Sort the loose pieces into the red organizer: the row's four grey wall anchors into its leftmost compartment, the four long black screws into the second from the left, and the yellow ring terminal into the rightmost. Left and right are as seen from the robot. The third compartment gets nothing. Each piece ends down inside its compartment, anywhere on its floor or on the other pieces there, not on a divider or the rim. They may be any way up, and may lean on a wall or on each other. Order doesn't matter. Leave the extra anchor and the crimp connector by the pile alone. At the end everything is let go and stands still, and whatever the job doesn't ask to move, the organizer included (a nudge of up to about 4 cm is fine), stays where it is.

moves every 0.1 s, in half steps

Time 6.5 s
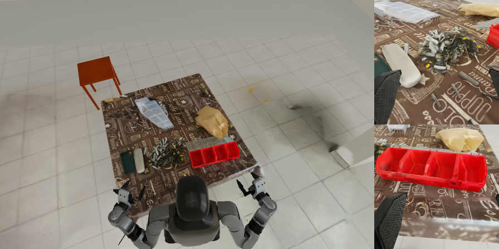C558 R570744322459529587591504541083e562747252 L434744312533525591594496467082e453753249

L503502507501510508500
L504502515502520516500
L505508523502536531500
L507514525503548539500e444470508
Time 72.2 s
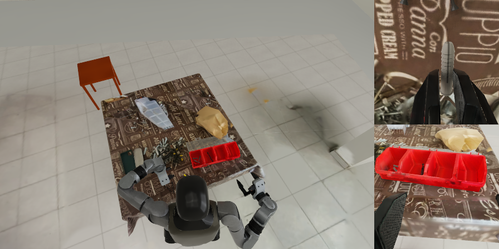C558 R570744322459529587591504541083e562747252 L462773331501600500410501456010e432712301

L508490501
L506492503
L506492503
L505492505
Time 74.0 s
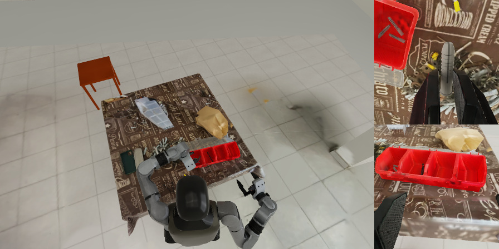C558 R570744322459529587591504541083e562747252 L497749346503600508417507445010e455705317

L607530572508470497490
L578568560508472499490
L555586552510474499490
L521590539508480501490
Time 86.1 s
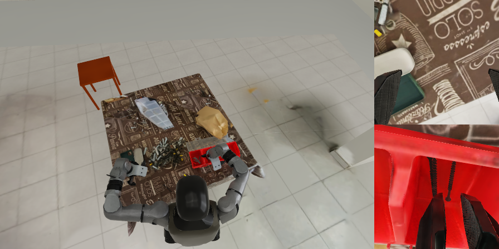C558 R531777360487596523408497460015e559716320 L432753323518598499490501401081e425702278

hold
hold
R503474494498500500508
R506446489498498500508
R477420464498492500505
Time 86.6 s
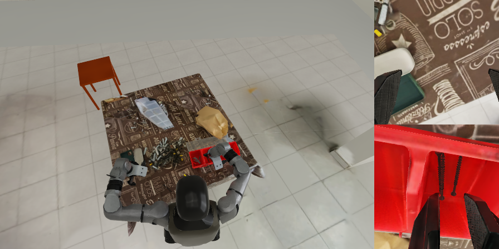C558 R533774360489597524408499461022e560714319 L432753323518598499490501401081e425702278

R443410444500486502500
R401428417497478504500
R380448406495476503500
R365476396493472503500
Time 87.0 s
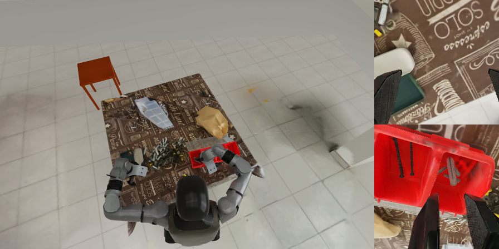C558 R520761350487596524413500451022e560709320 L432753323518598499490501401081e425702278

R367492396494472501500
R371504399496474501500e419522527
R374510405498476500500e404524523
R376522408498476502500
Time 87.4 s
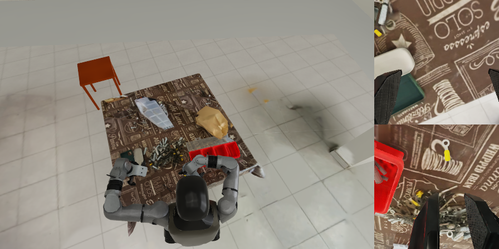C558 R494762330482597518425498434022e544713324 L432753323518598499490501401081e425702278

R381532412500478500500
R397544427500484500500
R409550441502488498500
R439544463502494500500
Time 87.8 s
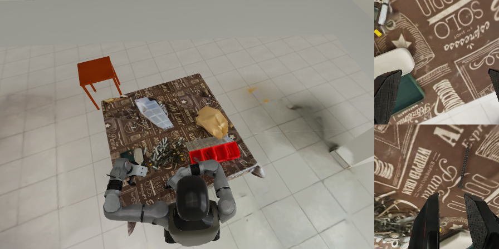C558 R475769315480597514434498425022e526717323 L432753323518598499490501401081e425702278

R457536476502496500500
R481520493e479498493
R491508495e488494496
hold
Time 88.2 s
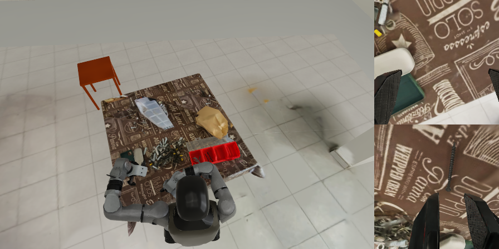C558 R472773315480597517434500425022e521718321 L432753323518598499490501401081e425702278

hold
R499500496
R499500496
R499500496
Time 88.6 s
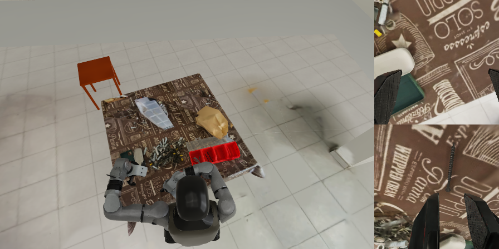C558 R472773314480597516434499425022e521718321 L432753323518598499490501401081e425702278

hold
hold
hold
R496518499
R494534501
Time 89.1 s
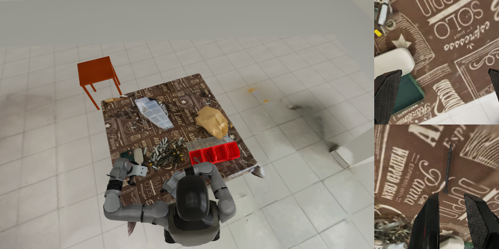C558 R471774313480597514434498425022e521719321 L432753323518598499490501401081e425702278

R495548507
R496550512
R499542510
R501532508
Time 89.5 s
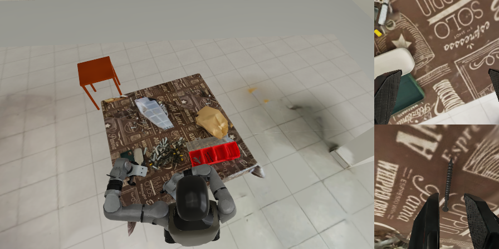C558 R471782314480597514434498425022e520723319 L432753323518598499490501401081e425702278

R501518506
R500512502
R500506502502500500478
R500504502502502500478
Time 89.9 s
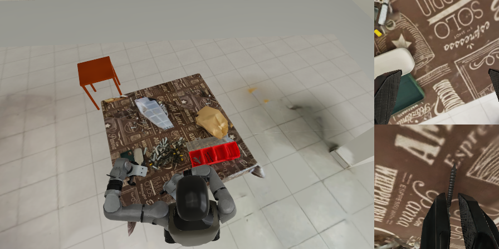C558 R471783314480597515434498425008e519723319 L432753323518598499490501401081e425702278

R500502502502502500490
hold
hold
hold
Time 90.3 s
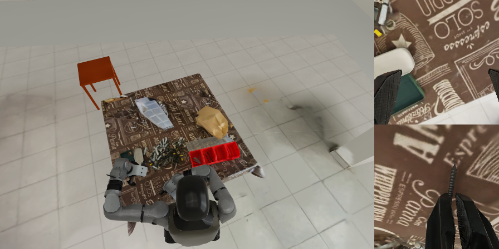C558 R470783315480597515433498425006e519723319 L432753323518598499490501401081e425702278

R502488500
R502474500
R500450498
R499432496
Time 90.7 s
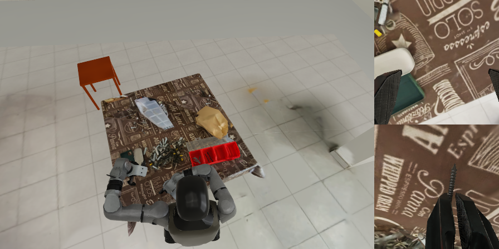C558 R471779315480597517433499426006e520722319 L432753323518598499490501401081e425702278

R499448494
R499472494
R499490496
R498492500
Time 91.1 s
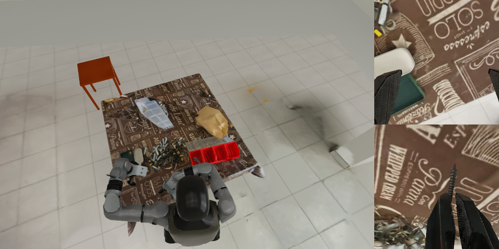C558 R471775315480597516433499425006e520719320 L432753323518598499490501401081e425702278

R498492500
R498494500
R500496500
hold
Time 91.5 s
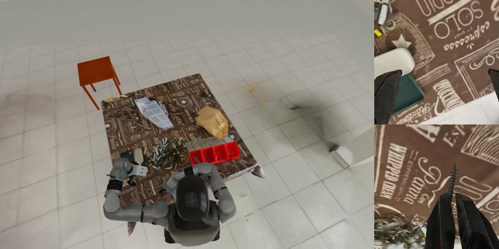C558 R470774315480597516433498425006e520719320 L432753323518598499490501401081e425702278

hold
hold
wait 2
R516480512
R533462527500502500496
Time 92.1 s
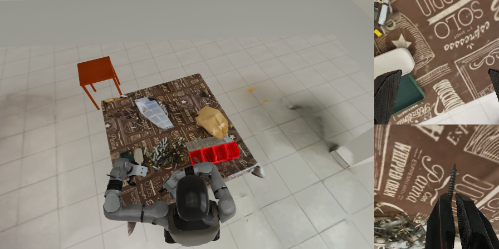C558 R472772317480597516433499426006e523717321 L432753323518598499490501401081e425702278

R560436547500506500496
R578424551500506500496
R592422562500508500496
R596428562500508500496
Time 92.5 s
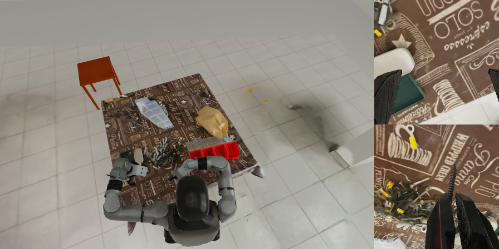C558 R487760328482596519428500431006e537710325 L432753323518598499490501401081e425702278

R601442569498508498496
R607454574498510498496
R610472580498510500496
R613484587500512500496
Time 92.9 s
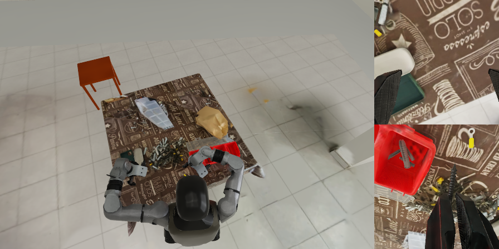C558 R506752342484597520423500436006e551705323 L432753323518598499490501401081e425702278

R615512589502512498496
R618532591503514496496
R604560579503512496496
R591574571505512495496
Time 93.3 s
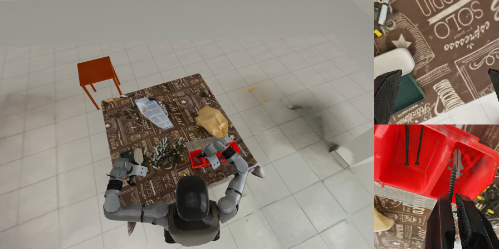C558 R523759354484597519419498441006e557711321 L432753323518598499490501401081e425702278

R562578549505510495496
R547570539507510495496e509524493
R527566524507506497496e509514495
R518570515505502497496
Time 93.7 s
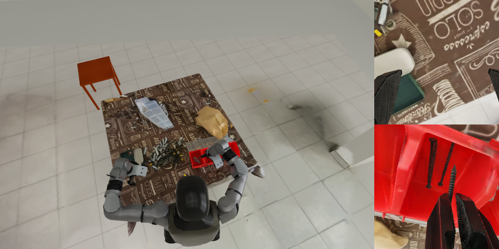C558 R530772360486597522416500445006e558717320 L432753323518598499490501401081e425702278

R509558507
R507546505
R507526505503500496514
R508514503501500496510
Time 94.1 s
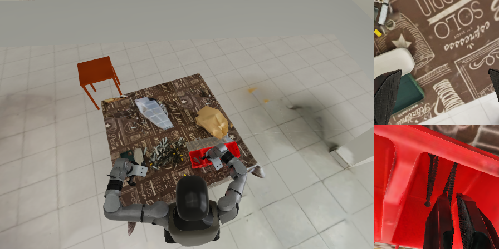C558 R530778360485596522417500445011e558720320 L432753323518598499490501401081e425702278

R508506503501500496507
R508506501
R506504503
R506504503
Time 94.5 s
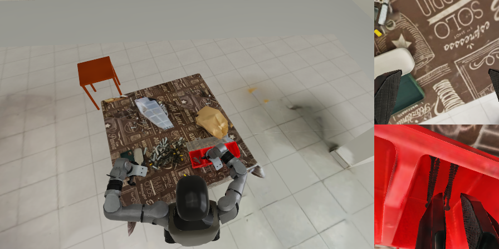C558 R530779360486597522417501445015e558720320 L432753323518598499490501401081e425702278

R506502503
hold
hold
hold
R502472500
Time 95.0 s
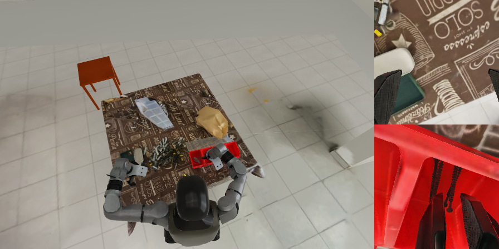C558 R531779360487597522417502445015e558720320 L432753323518598499490501401081e425702278

R502444498
R484412482494496497500
R461396462486492496500
R421422432479486493510
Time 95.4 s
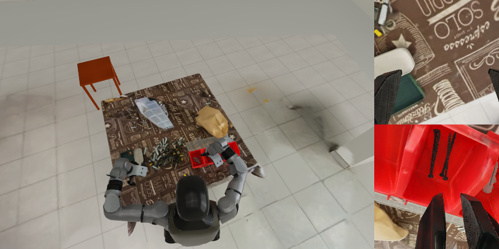C558 R529766360490597523418505443015e557714321 L432753323518598499490501401081e425702278

R394456410473484492510e443448518
R377506396469482492506e429470518
R383538397469486488500
R400564407471490488500
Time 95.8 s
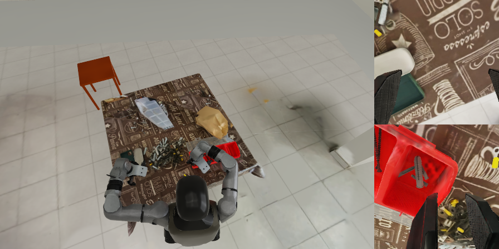C558 R507763343495600507427501432024e543708325 L432753323518598499490501401081e425702278

R415566427477494489500
R444554454487498494500
R466544471490502497500
R488524488
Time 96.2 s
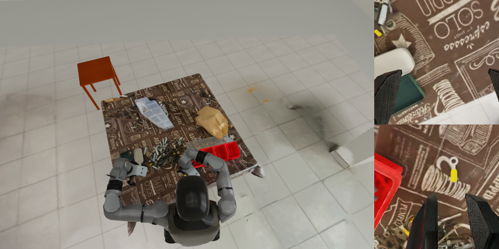C558 R496772335499600499429499430024e532713324 L432753323518598499490501401081e425702278

R495512495
R500504498
R501504496
R501504496
R501504496
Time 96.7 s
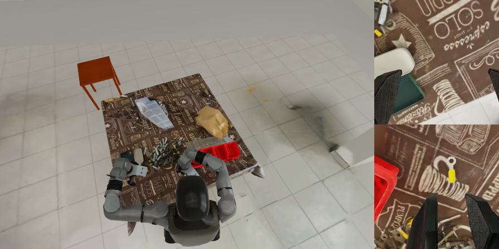C558 R496773335499600499428499430024e531713324 L432753323518598499490501401081e425702278

R501502496
hold
hold
hold
hold
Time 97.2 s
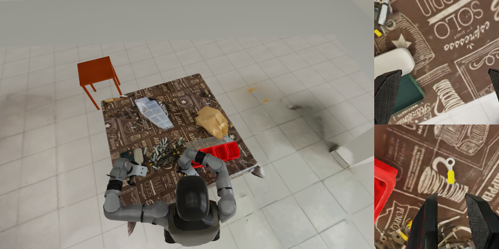C558 R496773334499600498428498431024e531713324 L432753323518598499490501401081e425702278

hold
hold
R496518499500484500500
R492536499500470500500
R497548506504474499500
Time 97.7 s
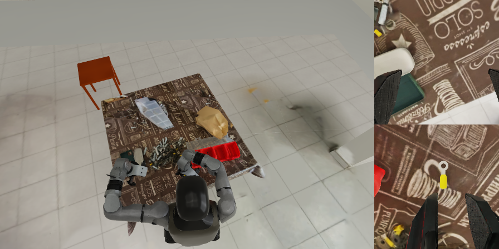C558 R495777333499600496435496424024e529716324 L432753323518598499490501401081e425702278

R505546511504488499500
R505536511
R501526508
R501516508
